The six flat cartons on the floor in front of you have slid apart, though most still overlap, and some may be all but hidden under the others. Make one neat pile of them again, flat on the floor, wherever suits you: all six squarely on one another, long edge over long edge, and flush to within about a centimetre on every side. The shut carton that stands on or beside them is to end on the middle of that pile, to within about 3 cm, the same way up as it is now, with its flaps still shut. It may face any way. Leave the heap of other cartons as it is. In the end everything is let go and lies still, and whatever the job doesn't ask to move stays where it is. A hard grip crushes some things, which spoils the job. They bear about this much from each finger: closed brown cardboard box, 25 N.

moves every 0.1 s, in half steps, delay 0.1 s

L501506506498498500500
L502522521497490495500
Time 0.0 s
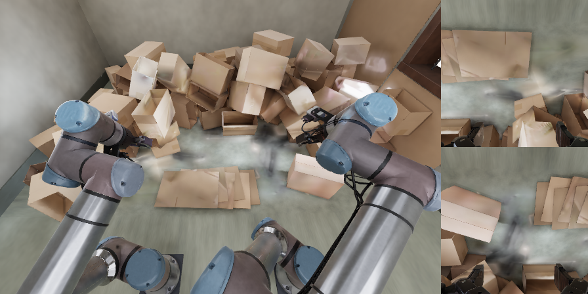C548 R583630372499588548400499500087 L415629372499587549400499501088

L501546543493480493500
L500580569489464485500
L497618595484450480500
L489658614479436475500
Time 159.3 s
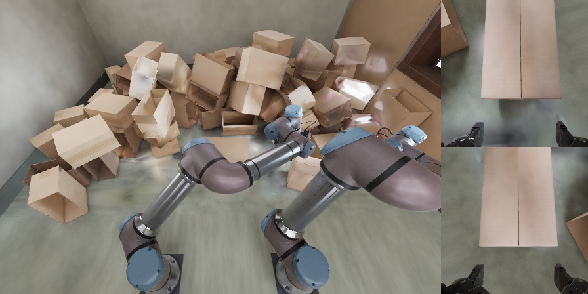C548 R672704386480598508536500593087 L597705416519598493465500406088

L508494491
L505498495
hold
hold
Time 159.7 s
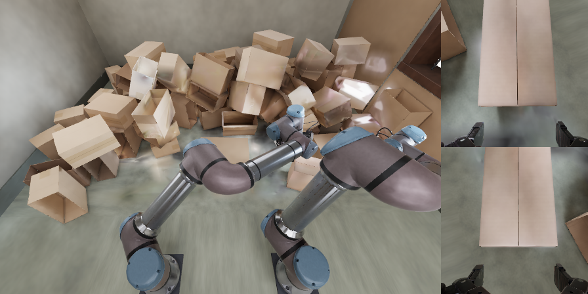C548 R672704386480598508536500593087 L598704415519598492464500407088

hold
hold
L498504502
L498504502
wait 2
R500508502 L500510502
R497518504 L500520502
R495528505 L502530502
R493540507498498500500 L502538500
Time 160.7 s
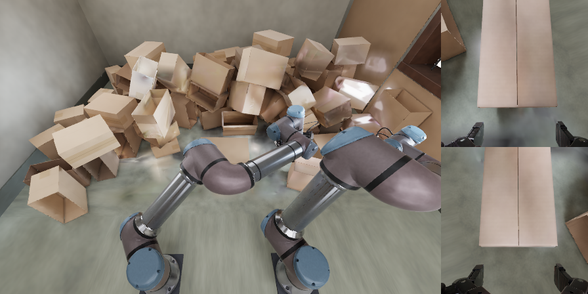C548 R672705387480598508536500593087 L598706415519598492464500407088

R491546506 L502544500
R491550506 L504546501500498500500
R491550506 L504548501
R493546507 L504544501
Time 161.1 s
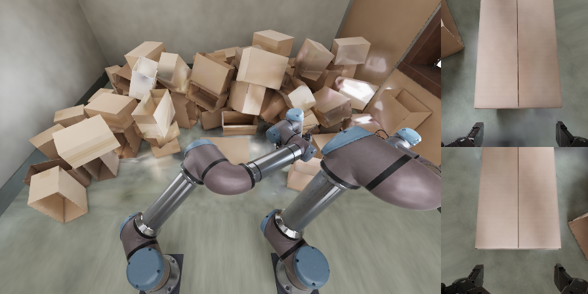C548 R671709387480598507535500594087 L598710415519598492464500407088

R493544505 L504542499
R493542505 L504540499
R493542503 L505538497
R493540503 L505536497
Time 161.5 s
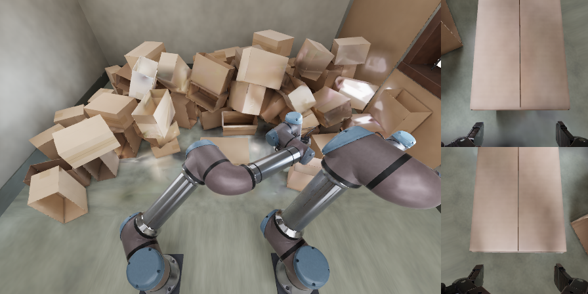C548 R670715388480598507535500594087 L599716415519598492465500406088

R493538503 L505532497
R493534503 L505530497
R493532503 L505526497
R494528501 L505524497
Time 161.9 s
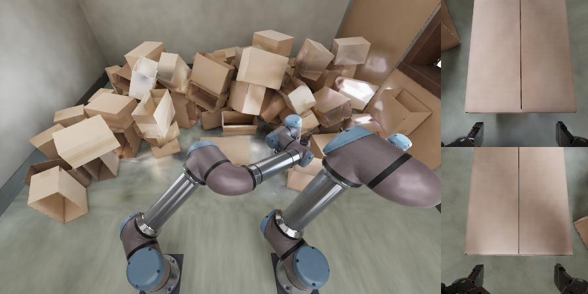C548 R669718388480598507535500594087 L599719415519598492465500406088

R496526501 L505522497
R496524501 L505520497
R496520501 L505514497
R496518501 L503514496
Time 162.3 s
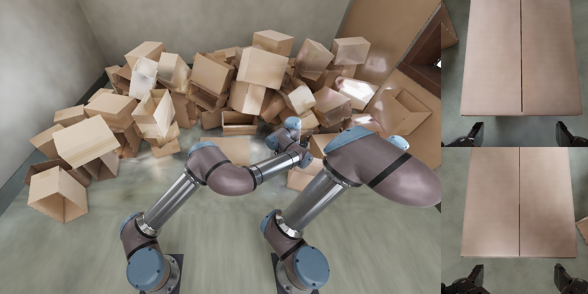C548 R669721388480598507535500594087 L600722415519598492465500406088

R496516501 L503512496
R496516501 L503512496
R496516501 L502512498
R496516501 L504510499
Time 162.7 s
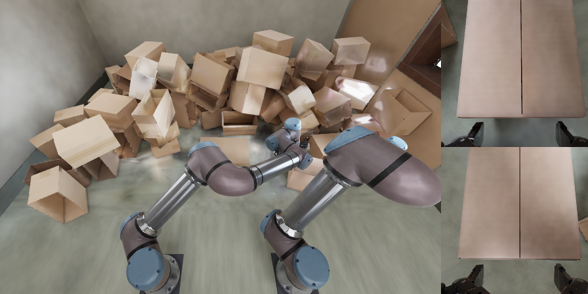C548 R669722388480598507535500594087 L600724415519598492465500406088

R496514501 L504510499
R496514501 L504510499
R496514501 L504508499
R498512502 L504504499
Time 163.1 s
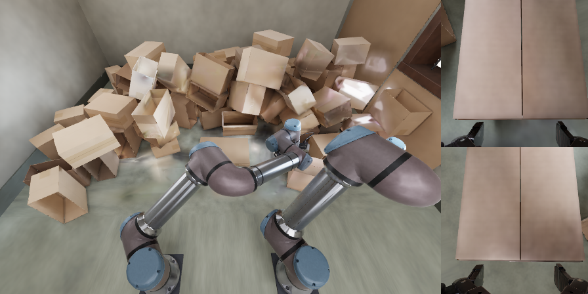C548 R668724388480598507535500594087 L600725415519598492465499406088

R496510501 L505502497
R493508503 L507500497
R493506503 L507500495
R491506502 L509500496
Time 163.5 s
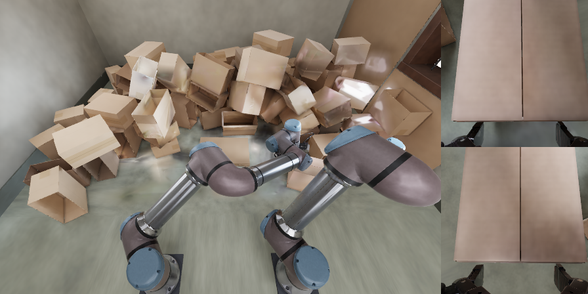C548 R668724389480598507535500594087 L600726414519598492465499406088

R493506503 L509500498
R491506502 L509498498
R493504503 L509498498
R491504502 L509498498
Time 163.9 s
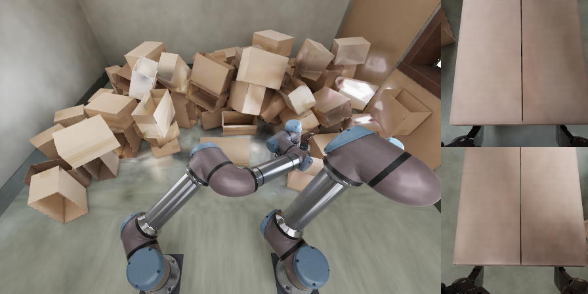C548 R667725389480598507535500594087 L601726414519598492465499406088

R493502503 L509498498
R493502503 L507496497
R495502503 L505496497
R497500504 L504496499
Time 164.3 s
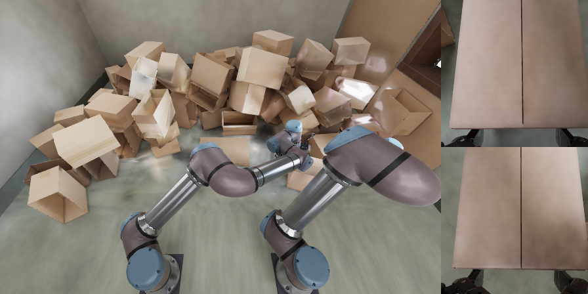C548 R667725389480598507535501594087 L602726414519598492465499406088

L502498498
L502498498
hold
hold
hold
hold
R500500500 L502498500
R498500500
hold
R498500500 L502500498
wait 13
R498502502
R496502501
R496492501 L502492498
R496484501 L502482498
R496472499 L502470498
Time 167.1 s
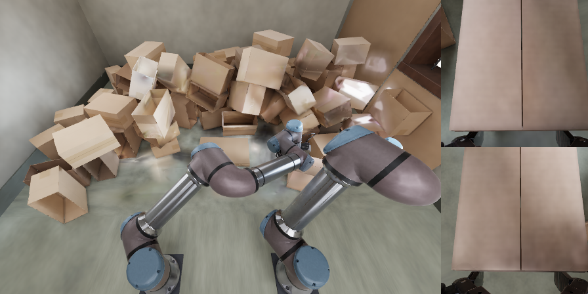C548 R667725389480598507535500594087 L602726414519598492465499406088

R498462500 L502460498
R498456502 L504450499
R498452502 L504444499
R498452502 L504442499
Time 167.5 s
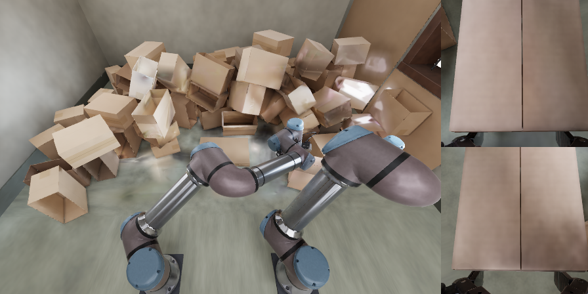C548 R666721389480598507535500594087 L602723414519598492465499406088

R498458502 L504448499
R498460502 L504450499
R498460502 L504452499
R498470502 L502460498
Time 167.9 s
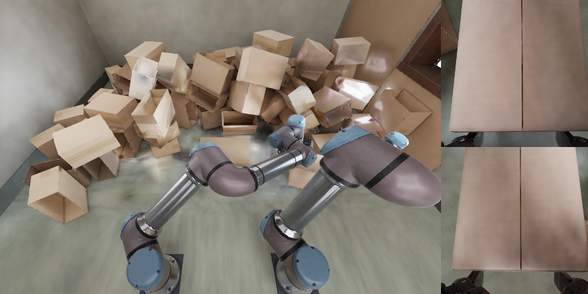C548 R666715389480598507535500594087 L602717414518598492465499406088

R498478502 L502470498
R498488502 L502478498
R498494502 L504484499
R498496502 L504488499
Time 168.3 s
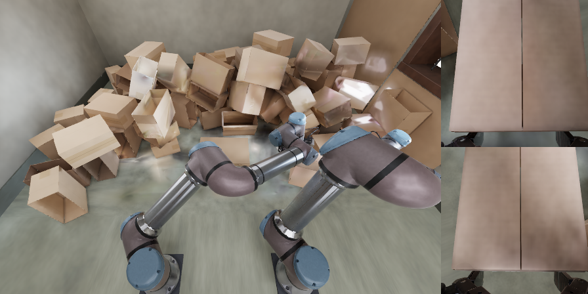C548 R666713389480598507535500594087 L602715414519598492465499406088

L504490499
L502492498
L502492498
L502492498
L502492498
L502492498
L502492498
L502492498
L502494498
L502494498
L502494498
R489500506 L495494503
R480500510 L486494507
R471500514 L475494511
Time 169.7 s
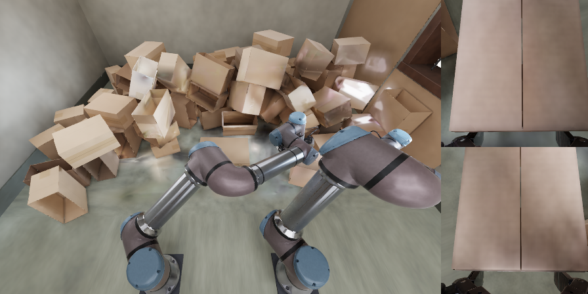C548 R666712389481598507535500594087 L602714414519598492465499406088

R461502519 L468494516
R457502522 L461494519
R454502523 L459494520
R452502523 L459494520
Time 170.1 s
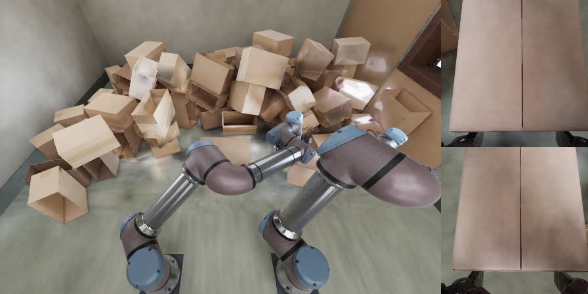C548 R662712392481598507535500594087 L597714416519598492465499406088

R452502523 L459494522
R452500523 L457494522
R452500523 L459494520
R452500525 L457494520
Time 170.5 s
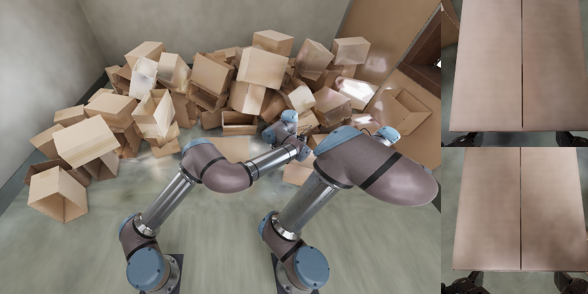C548 R657712394481598507535500594087 L592714419519598492465499406088

R452500525 L457494522
R452502525 L457494522
R452502525 L457494522
R452502523 L459494522
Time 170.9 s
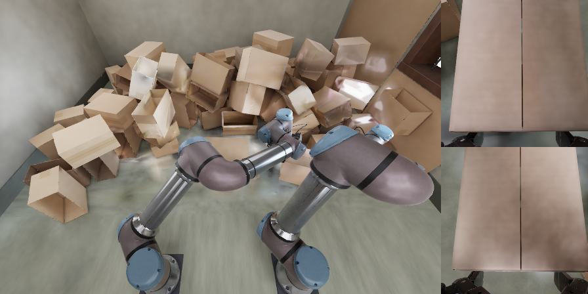C548 R652712397481598507535500594087 L588714421519598492465499406088

R452502523 L459494522
R452500523 L459494522
R452500523 L459494520
R452500525 L457494520
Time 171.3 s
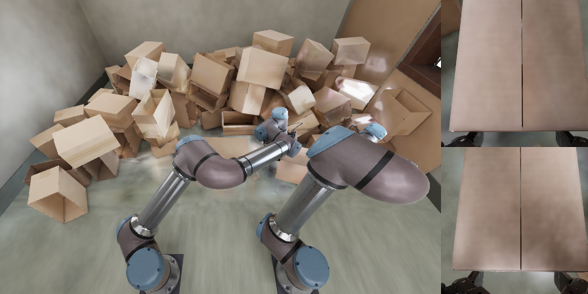C548 R646712400481598507535500594087 L582714425519598492465499406088

R452502525 L457494520
R452502525 L457494522
R452502525 L457494522
R452502525 L457494522
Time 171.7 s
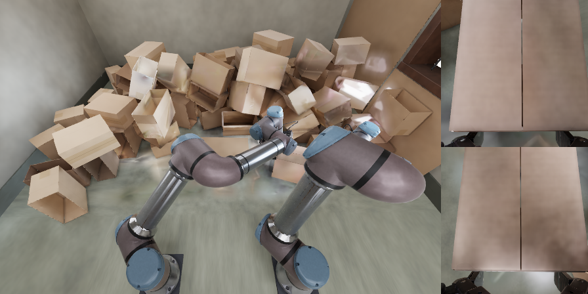C548 R642712402481598507535500594087 L577714427519598492465499406088

R452500523 L457496522
R452500523 L457496520
R452500523 L459496520
R452500523 L459496520
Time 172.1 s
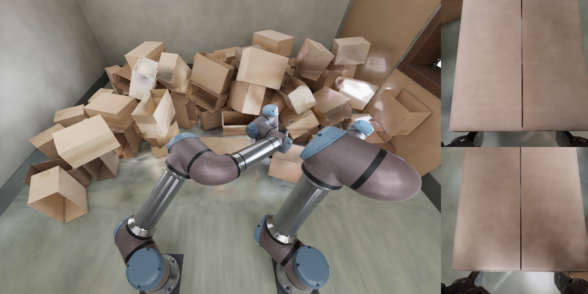C548 R636712406481598507535501594087 L571714430519598492465499406088

R452500523 L459494520
R452502525 L459494522
R452502525 L457494522
R452502525 L457494522
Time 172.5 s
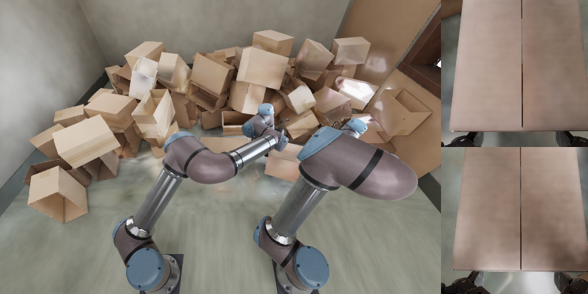C548 R631712408481598507535501594087 L567714432519598492465499406088

R450502524 L457494522
R452500525 L457496520
R452500523 L459496520
R452500523 L459496520
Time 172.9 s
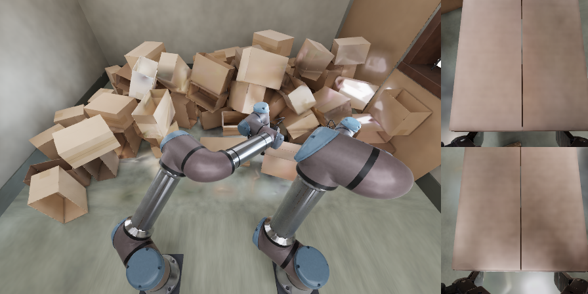C548 R626712411481598507535500594087 L561714435519598492465499406088

R452502523 L459496520
R452502523 L457494520
R452502525 L457494520
R452502525 L457494522
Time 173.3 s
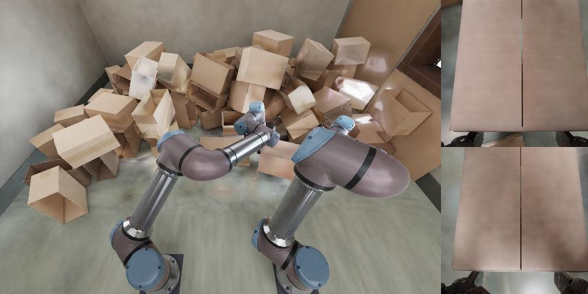C548 R620712414481598507535500594087 L555714438519598492465499406088

R452502525 L457496522
R452502525 L457496522
R452502525 L457496520
R452502525 L457496520
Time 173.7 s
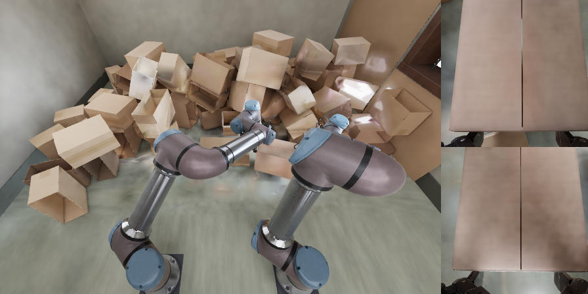C548 R615712417481598507535500594087 L550714441519598492465499406088

R452502525 L457496520
R452504525 L457494520
R452504525 L457494520
R452504525 L457494522
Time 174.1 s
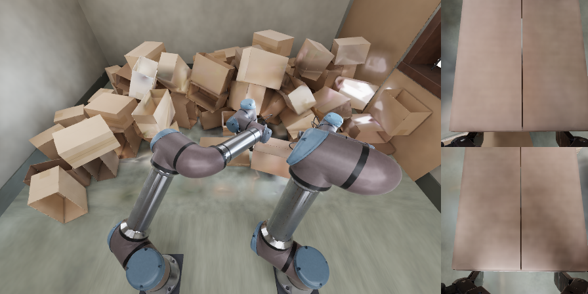C548 R610712419481598507535500594087 L545714443519598492465499406088

R452502525 L459496522
R452502525 L459496522
R452502525 L459496520
R452502525 L459496520
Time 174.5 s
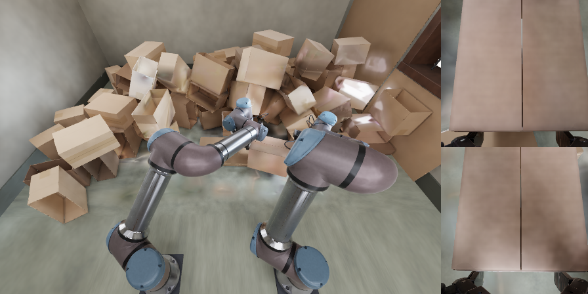C548 R605712422481598507535500594087 L540714446519598492465499406088

R452502525 L459494520
R452502525 L457494520
R452502525 L457494520
R452502525 L457494520
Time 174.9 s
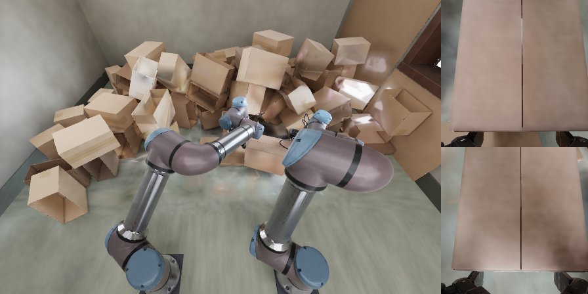C548 R600712425481598507535500594087 L535714449519598492465499406088

R452504525 L457496520
R452504525 L457496522
R452504525 L459496520
R452502525 L459496522
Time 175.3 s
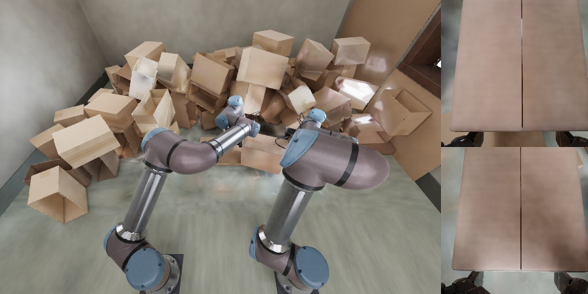C548 R594712427481598507535500594087 L530714451519598492465499406088

R452502525 L459494522
R452502525 L459494522
R452502525500498500500 L459496522
R452502525 L459498522
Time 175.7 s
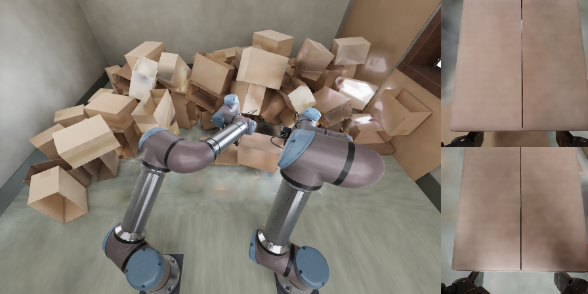C548 R588712430481598507535500594087 L524713455519598492465499406088

R452502525 L459498522
R452502525 L459500522
R454502525 L459498520
R454502525 L459498520
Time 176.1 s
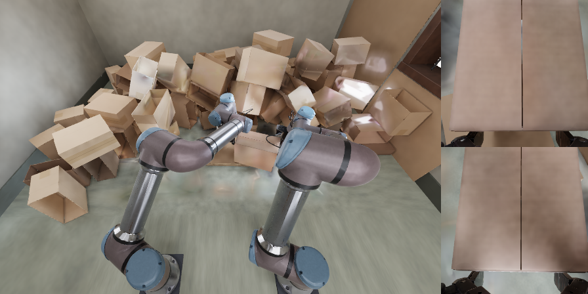C548 R583712433481598507535500594087 L518713457519598492465499406088

R454502525 L459498520500498498500
R454502525 L459500522
R452502525 L459500522
R452502523 L459500522
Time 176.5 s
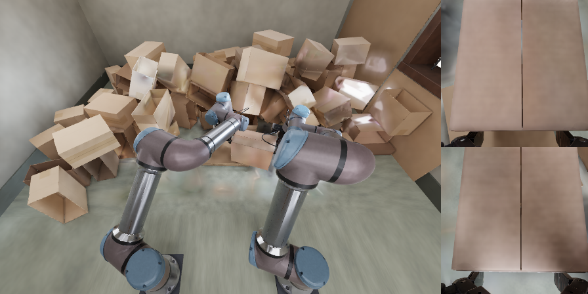C548 R578712436481598507535500594087 L513713460519598493466500406088

R452504523 L459498522
R452504523 L459498522
R452504523 L461498523
R452504523 L461498523
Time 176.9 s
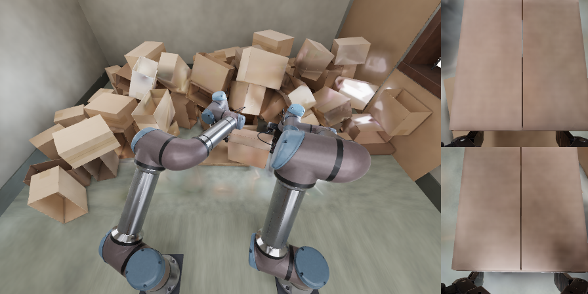C548 R573712438481598507535500594087 L508713462519598493466500406088

R452502525 L461498523
R452502525 L459498522
R452502525 L459498522
R452502525 L459500522
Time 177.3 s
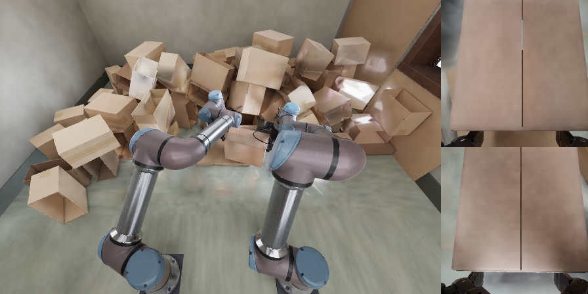C548 R567712442481598507535500594087 L503713465519598493466500406088

R452504523 L459500522
R452504523 L459500522
R452504523 L461500523
R452504523 L461498523
